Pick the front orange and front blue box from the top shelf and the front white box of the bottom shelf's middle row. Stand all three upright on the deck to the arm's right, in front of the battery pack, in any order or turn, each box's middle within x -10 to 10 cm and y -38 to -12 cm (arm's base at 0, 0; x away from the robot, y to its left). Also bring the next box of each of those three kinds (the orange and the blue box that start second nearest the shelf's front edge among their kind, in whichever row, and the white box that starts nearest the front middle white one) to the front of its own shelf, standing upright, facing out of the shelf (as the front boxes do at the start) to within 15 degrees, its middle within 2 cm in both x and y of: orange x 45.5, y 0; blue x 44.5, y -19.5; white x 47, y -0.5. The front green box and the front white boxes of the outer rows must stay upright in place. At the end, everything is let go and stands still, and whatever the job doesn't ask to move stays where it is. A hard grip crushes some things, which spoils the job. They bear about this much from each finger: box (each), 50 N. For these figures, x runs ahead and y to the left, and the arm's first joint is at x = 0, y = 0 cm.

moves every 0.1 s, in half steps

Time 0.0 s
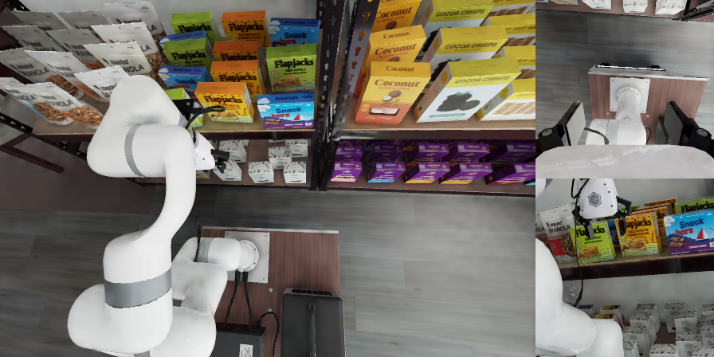C569 R439643308496600499400496500089

R511498512501510498475
R522496525499520498475
R544492550499540496481
R564488573500558494494
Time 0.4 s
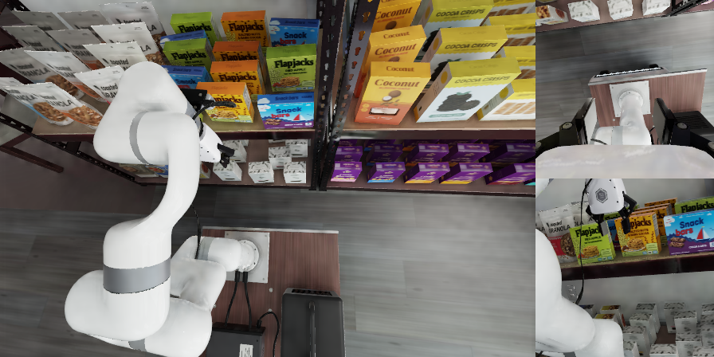C569 R446641315499600501403499524066

R574488582499564496500
R579490587499566496500
R581490588500566494500
R581492588502564494500
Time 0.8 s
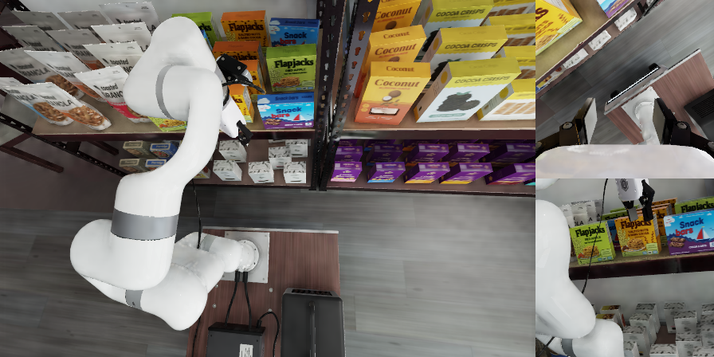C569 R463637333504600502427502568066

R581496588504566495500
R583498588504566495500
R582504586505564495500
R583508586506564493500
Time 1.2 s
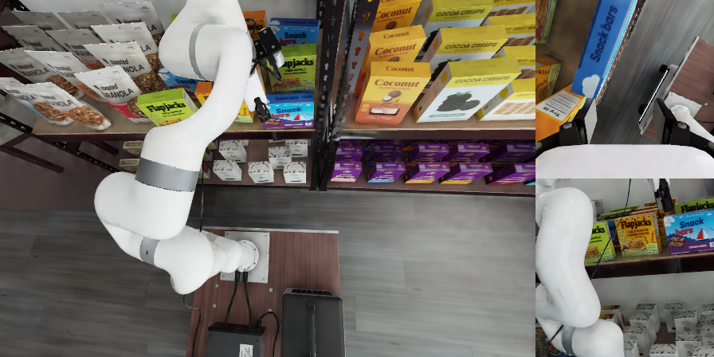C569 R480636350510599503470500595066

R573518573502556494500
R565526564501548496500
R544526544499532498500
R528522527496518499500
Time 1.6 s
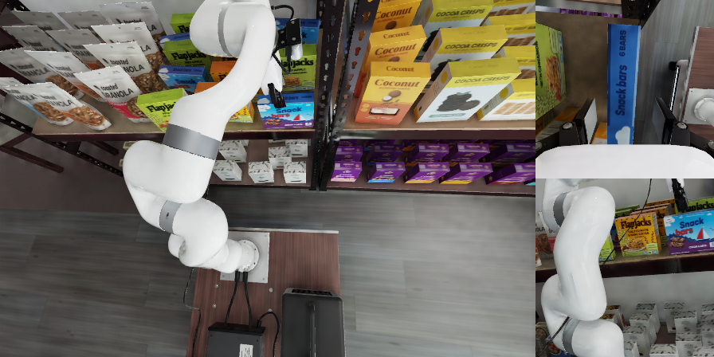C569 R491640361513599500500500600066

R513512512498508499500
R505506504
hold
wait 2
R502512501
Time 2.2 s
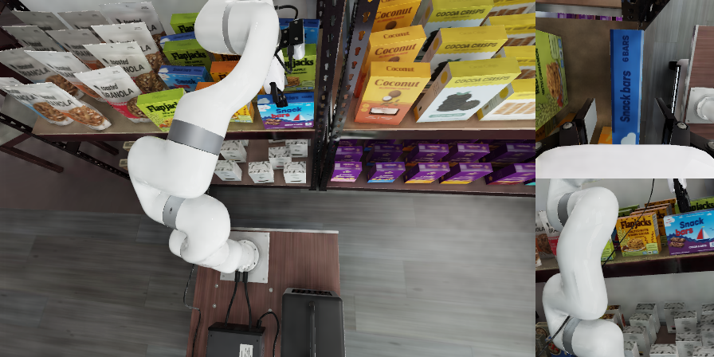C569 R492641362513599499503500600066

R504524501
R505542497
R505552497
R504542495
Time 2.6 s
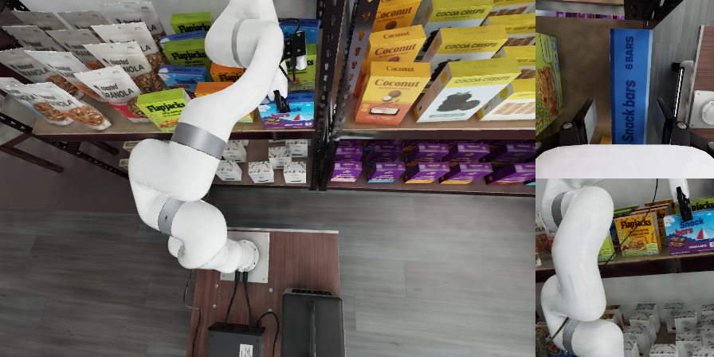C569 R494650362514599500502500600066

R502528494
R501516498500502500460
R501510498500502500460
R500502500500500500460
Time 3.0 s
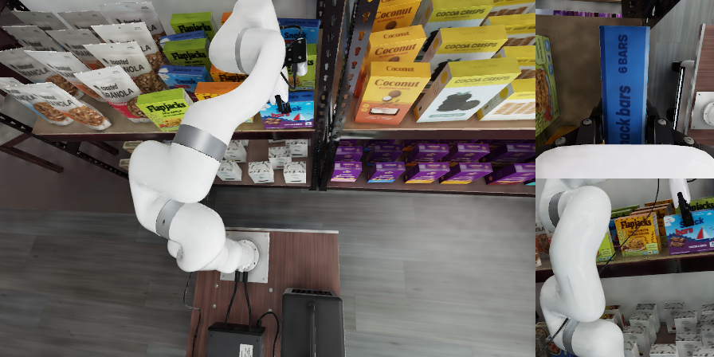C569 R494653362514599500503500600037

R500500500500500500462
R500500500500500500466
R500500500500500500467
R493494496502498501467
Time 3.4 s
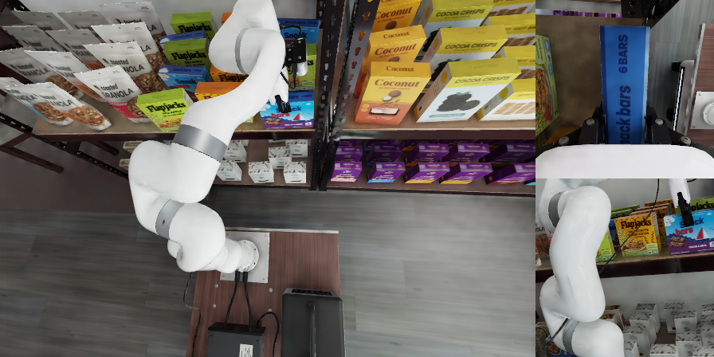C569 R494653362514599500503500600033

R485486494502496501467
R481480488504494501490
R479478486504494501490
R488484490
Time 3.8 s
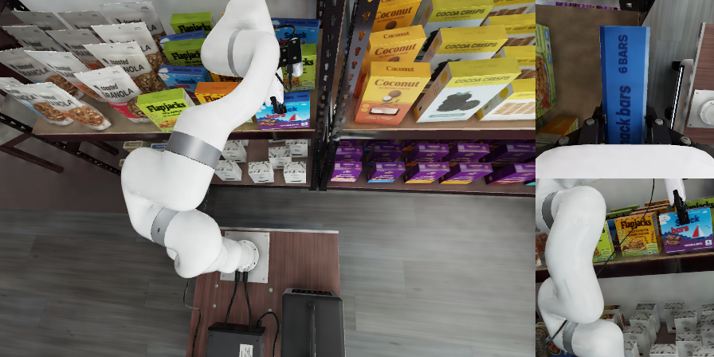C569 R491650360513599501500499600033

R497492497
hold
hold
R492490485502502499505
R484482470
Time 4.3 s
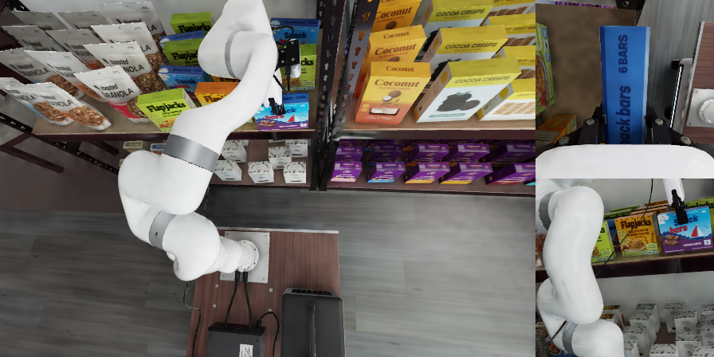C569 R489649357513599502500498600033

R489486443500510500500
R499496423500518500500
R516524409498528499500
R528546402498538499500
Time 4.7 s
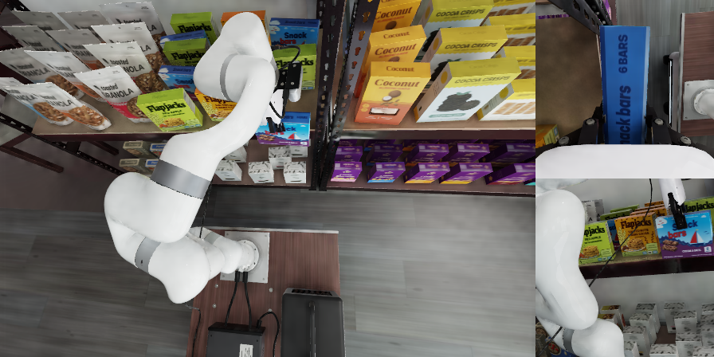C569 R490650344513599500513499599033

R534566404498540501500
R537570407498540501500
R539572409498540499500
R539574409498540499500
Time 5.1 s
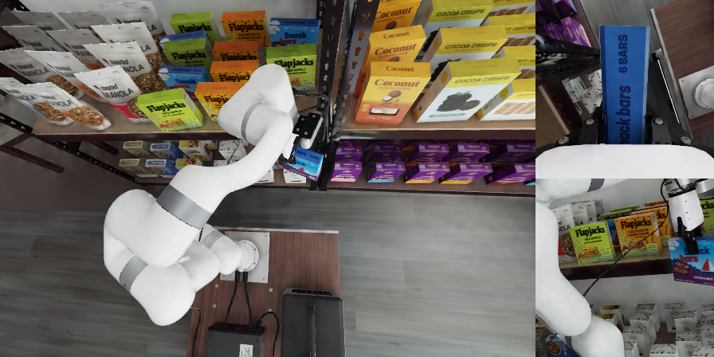C569 R499667323512599494546500589034

R537574409500540500500
R536576410500540500500
R536578410500540500500
R536580412499540502500
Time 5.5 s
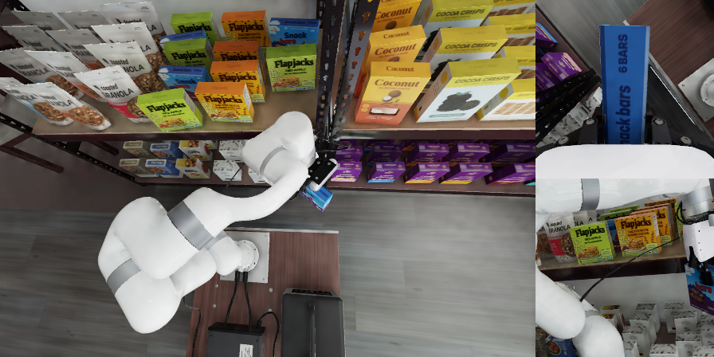C569 R507681307510599491567500574034

R534578412498540501500
R532580411498540501500
R532580411499540502500
R530580409499540502500
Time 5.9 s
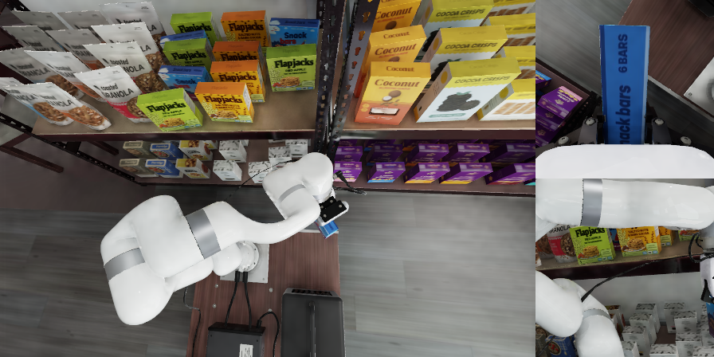C569 R515697289506599488586500550034

R528582410499538502500
R528584410498538501500
R526584410498540501500
R523586411499538502500
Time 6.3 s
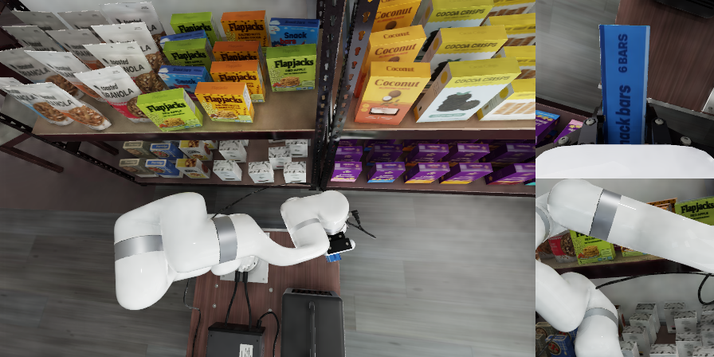C569 R523716268504599487598499520034

R517580420499534502500
R514574429499530504500
R509560448501522502500
R504550464501516502500
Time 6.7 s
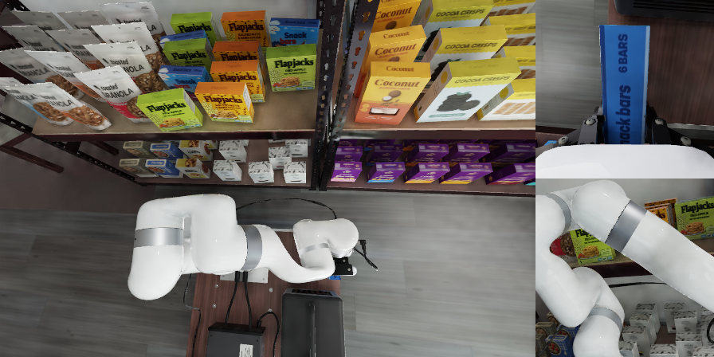C569 R526728256501599487600499502034

R502534478499510502500
R500528485499506502500
R500520492
R499516496499504502500
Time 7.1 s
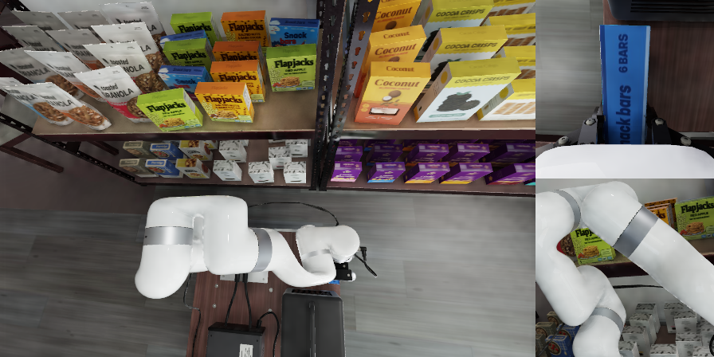C569 R527733252500599487600500497034

R501508498
R500504500
hold
hold
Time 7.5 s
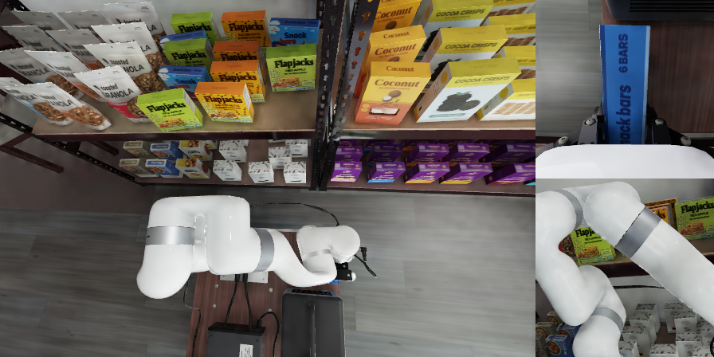C569 R527734252499599486600500495034

R500500500500500500524
R500502500500500500524
R500502500500500500518
R498500499500500500506
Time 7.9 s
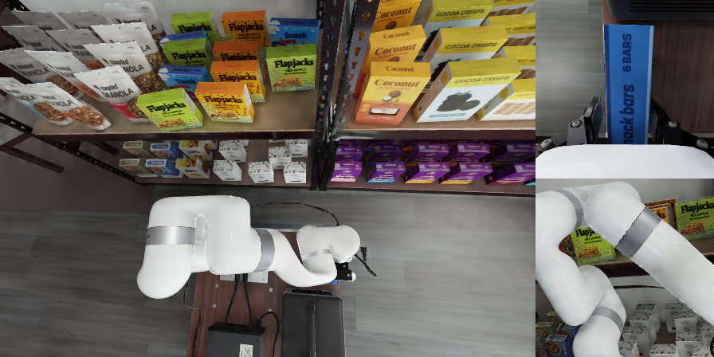C569 R527735252499599486600500496055

hold
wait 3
R501480502
R500460506
R501432517501496498500
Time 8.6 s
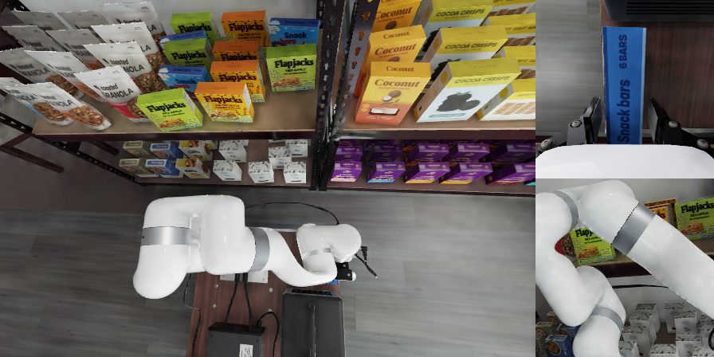C569 R526730253498599486600502496055

R496418528500494500500
R485412554499484502500
R470416575501474504500
R461416585503472505518
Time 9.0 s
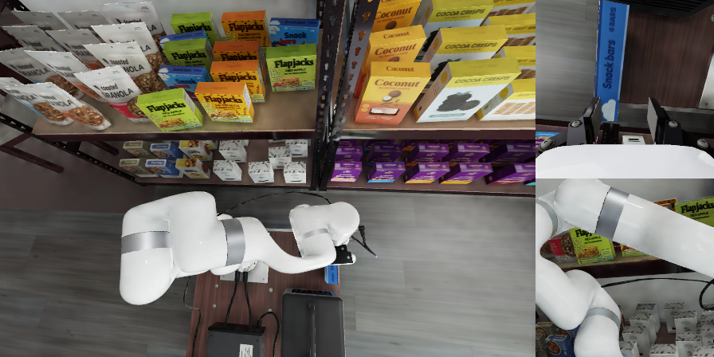C569 R521715263495599486600506507055

R457416585502472507518
R454416587501470504513
R454418587503470503505
R452420586503470503500
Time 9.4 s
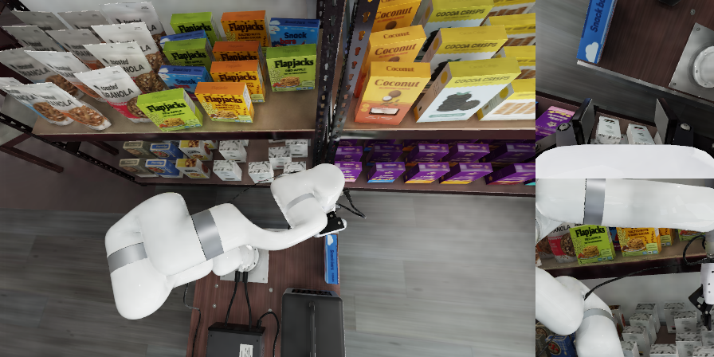C569 R509697283492599485595512530071

R450420586503470503500
R449420585505470504500
R449422583506470502500
R449422585506470500500
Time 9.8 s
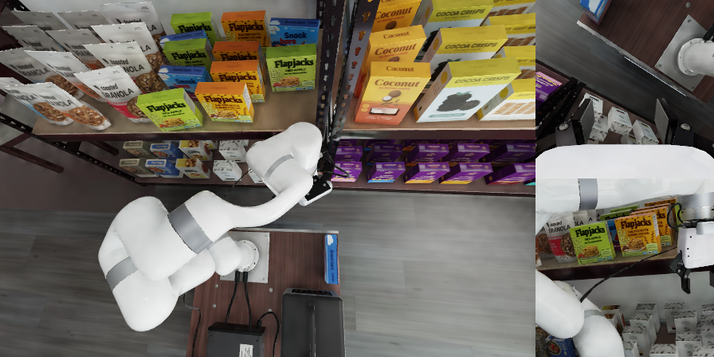C569 R497681300492599486585514550071

R447424585506470502500
R445424584506470502500
R444424586506470500500
R442424585509468498500
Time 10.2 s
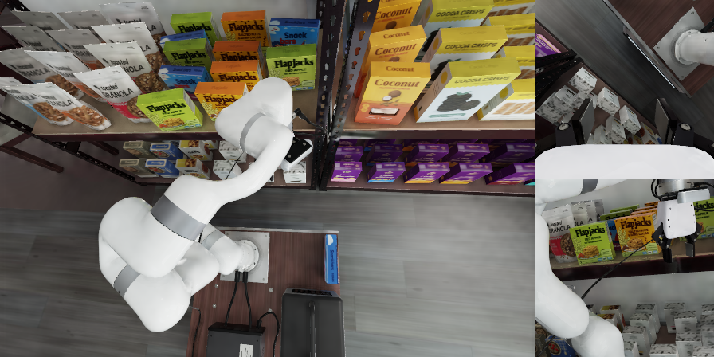C569 R485665317494599489572512569071

R442426585509468498500
R443426583509470498500
R440426585509470498500
R440430585511470499500
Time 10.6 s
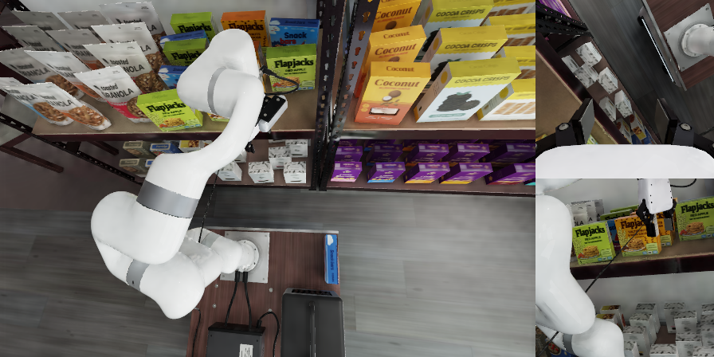C569 R472649334497600495555506584071

R440432585511470499500
R437434588511470497500
R436440594511470497500
R434462600507470498500
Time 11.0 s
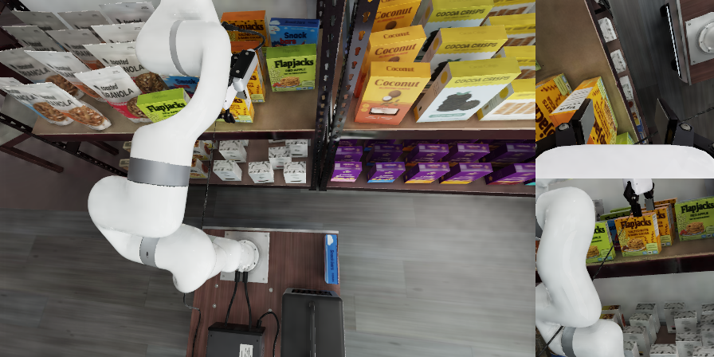C569 R460637350499600502537498593071

R434480606505468497500
R441506596498472499500
R446522586494478500500
R463530562494484500500
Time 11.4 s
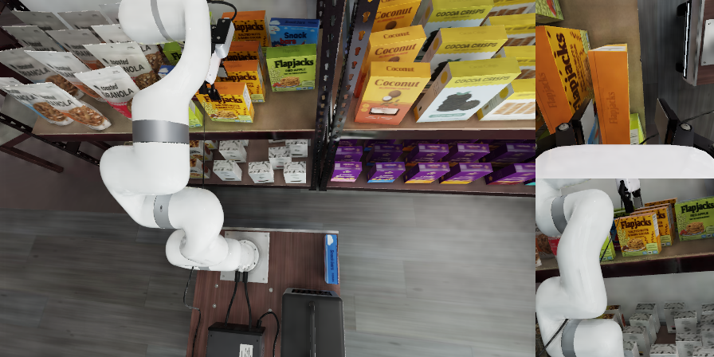C569 R447636370500600502517498599071

R476528541494488498500
R489514518
R496504507
hold
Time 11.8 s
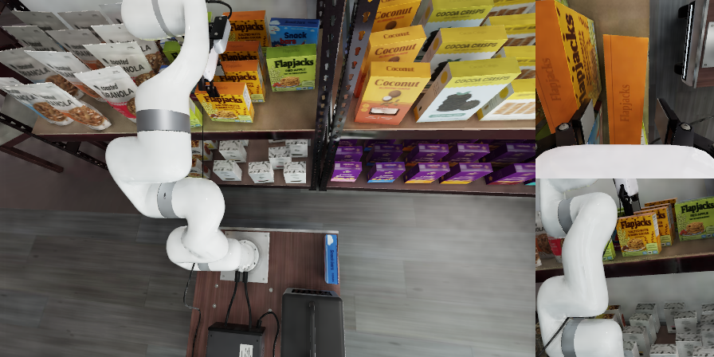C569 R444638374500600500513500599071

hold
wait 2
R500512500
R500522500
R499538498
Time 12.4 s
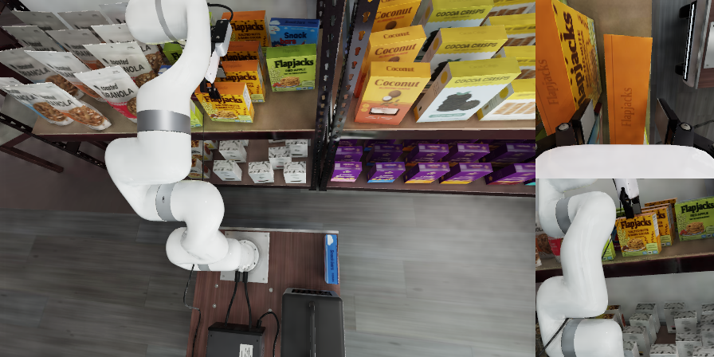C569 R444642374500600500513500599071

R499546498
R500538494
R500524494
R501512498501502502460
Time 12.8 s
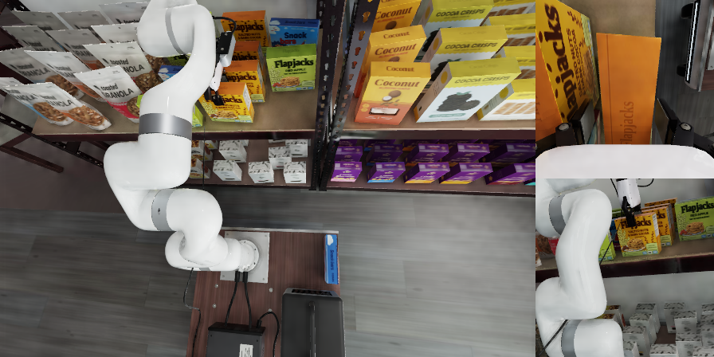C569 R444649374500600500513500599067

R501506498499502502460
R501502498500500500460
R498502499500500500460
R498502499500500500460
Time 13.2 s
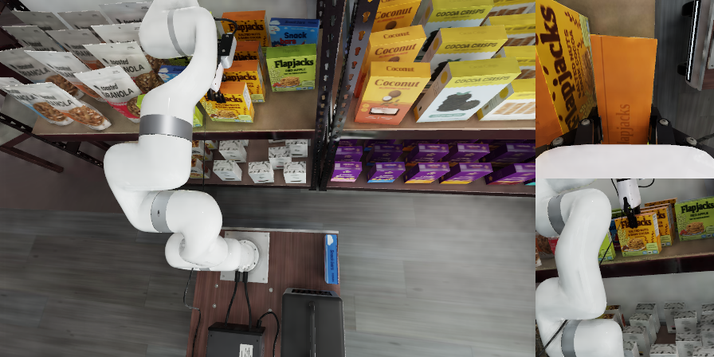C569 R444649374500600500514500599041

R500502500500500500460
R502494494502500501460
R503486490502502499460
R507478483
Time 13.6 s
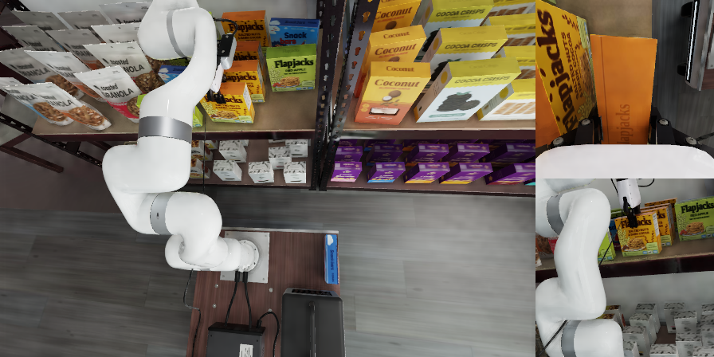C569 R445649373500600501514499599041

R507474481504504501490
R505482489
R501492496
hold
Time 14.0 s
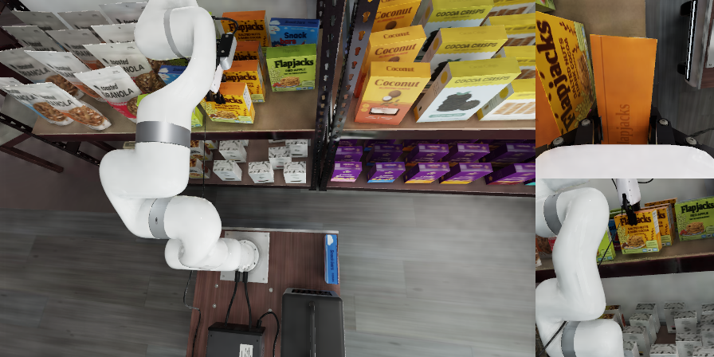C569 R446646370500600502516498599041

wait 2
R507488481501502498505
R516480465502504499500
R530478432501510502500
R543484402499514504500
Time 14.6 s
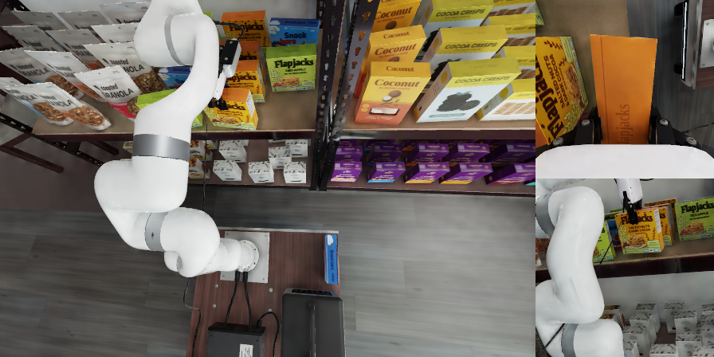C569 R450643360499600502521499598041

R550500390499516504500
R551514388499518504500
R553536395498524499500
R553550401499528498500
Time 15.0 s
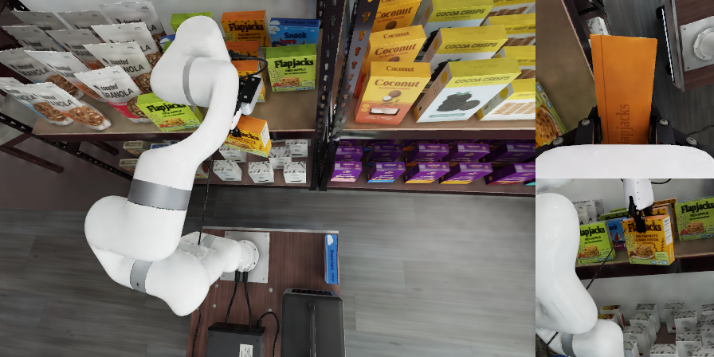C569 R460647342498600501533500594041

R550564404498530499500
R551568409501532498500
R550570412499534498500
R548572412500534500500
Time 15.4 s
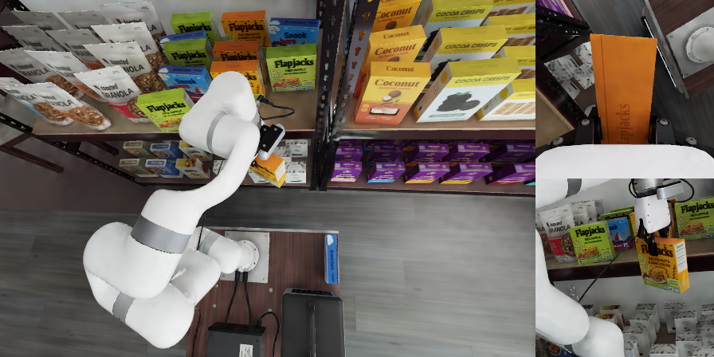C569 R473663321499600500557501582041

R548576414500534500500
R548576414500534500500
R545576415500534500500
R545578415500536500500
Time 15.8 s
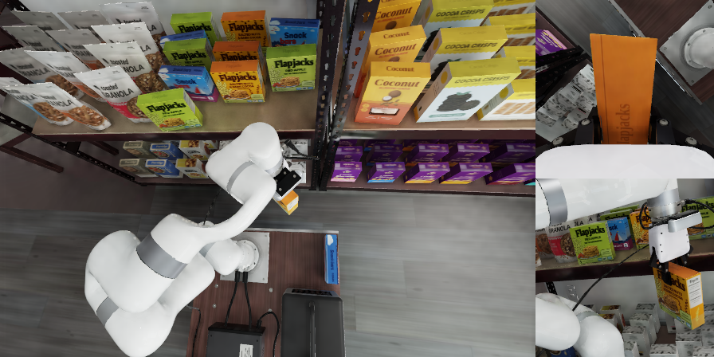C569 R484679304499600501576500565041

R543578415498534499500
R543580415498534499500
R541580416500536500500
R539580415499536502500
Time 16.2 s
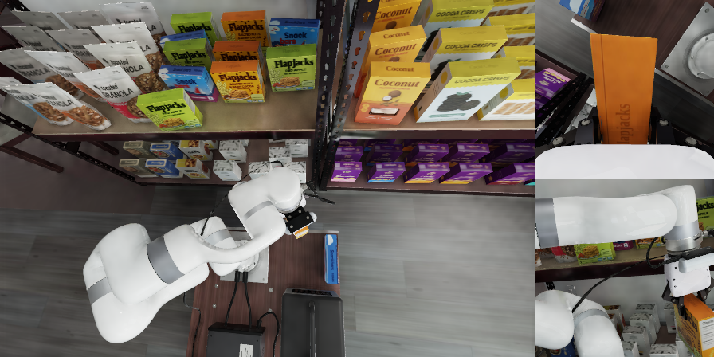C569 R493696286500600501590500543041

R537580415499536502500
R535582414499536502500
R533584414499536502500
R531586413499536502500
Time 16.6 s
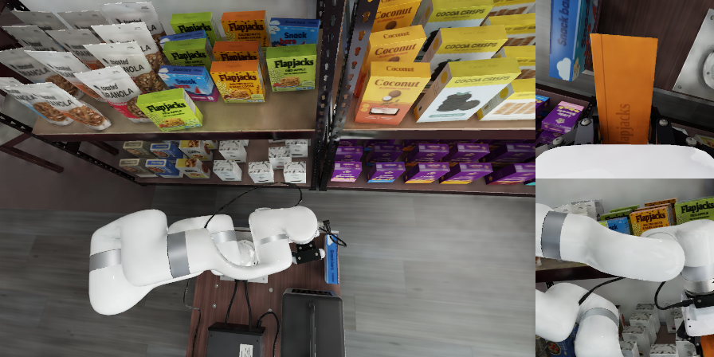C569 R502712269501600501598499518041

R525580422499532504500
R517574432499528504500
R512560449499520502500
R506548464499514504500
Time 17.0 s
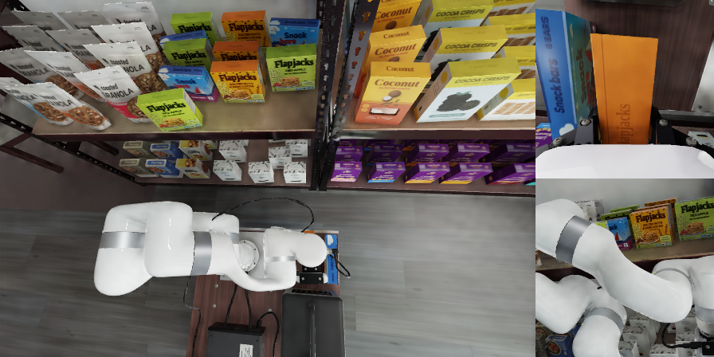C569 R507725256501600501600499500041

R504534478499508502500
R502528486501506502500
R502522492
R501518496
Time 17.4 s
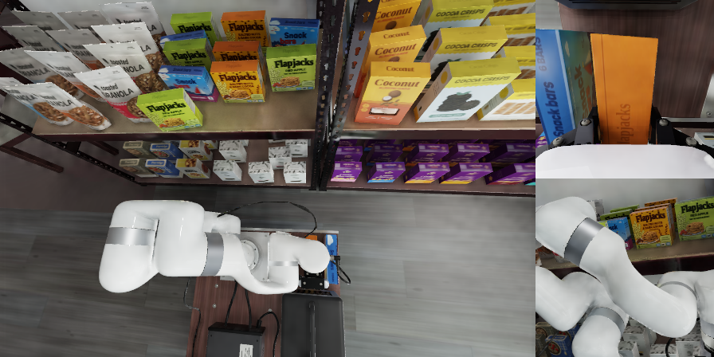C569 R508730253501600501600499496041

R498510499
R498504499
hold
hold
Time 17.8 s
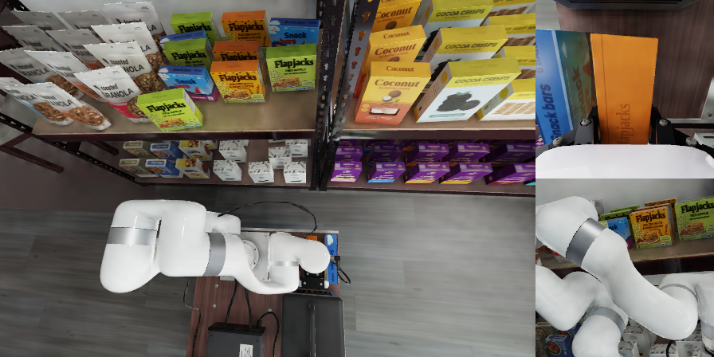C569 R508731253500600501600500496041

R500502500500502500526
R500502500500502500526
R498502499500500500519
R498500499500500500506
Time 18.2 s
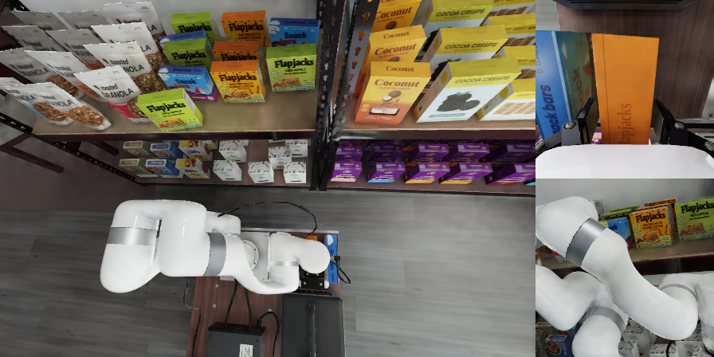C569 R508731253500600501600500496063

hold
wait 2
R500480500
R500460500
R504436509498496499500
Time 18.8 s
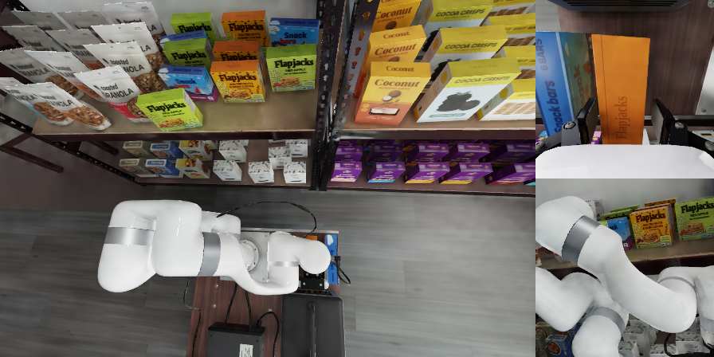C569 R507726253499600501600501496063

R501424517500494500500
R496422549502482501500
R486426579501472504500
R479428594501468504500
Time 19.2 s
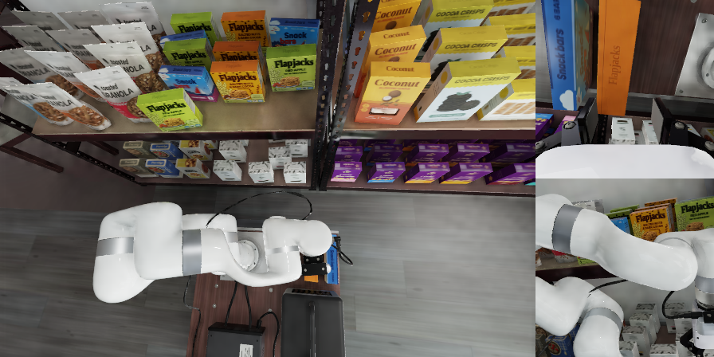C569 R504711265494600501599506510063

R476428599503466505500
R473426601503466503500
R473428601504466501500
R471428600504466501500
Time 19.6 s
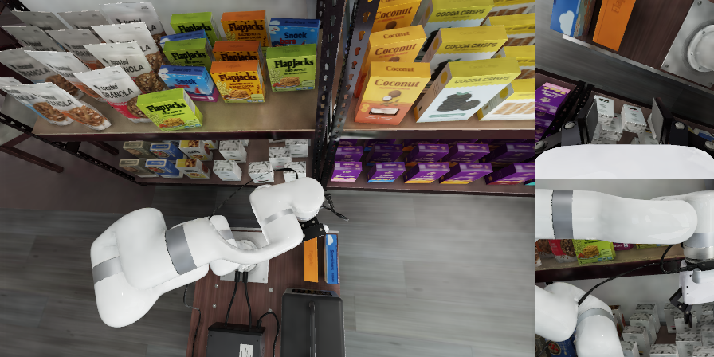C569 R497696286491600501593508535063

R469430599502468501500
R467430601502468501500
R465430600504468501500
R467430599504468499500
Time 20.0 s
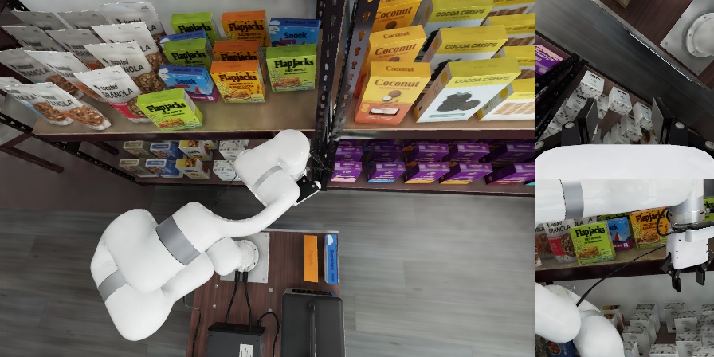C569 R491683305490600501585508553063

R465432600505468497500
R463432600505468497500
R463432600505468497500
R464434602505470495500
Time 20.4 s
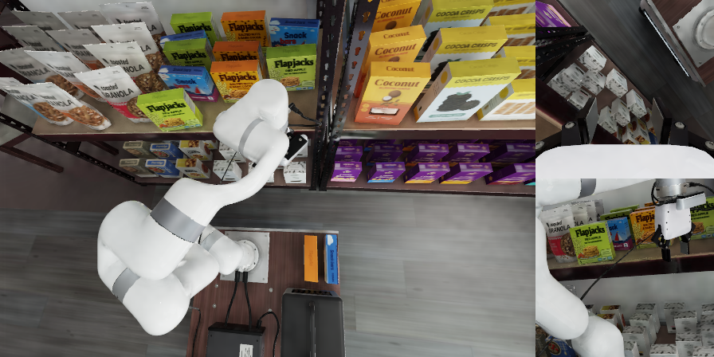C569 R482666328493600503568503573063

R463436600505470495500
R461436601507470496500
R461436601508470494500
R461436601509470492500
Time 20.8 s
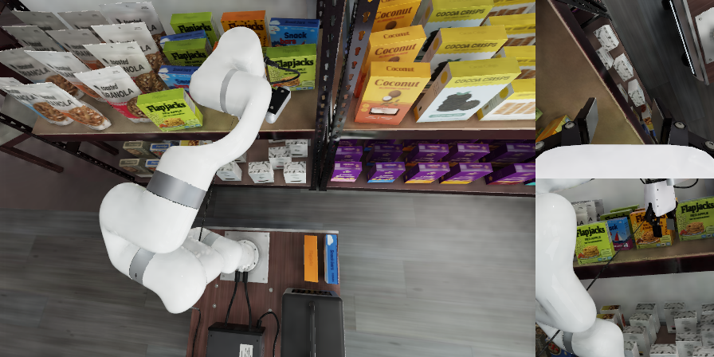C569 R473652348496600508550495586063

R460436605510470493500
R458440604510472493500
R458442604510472493500
R456454610510470493500
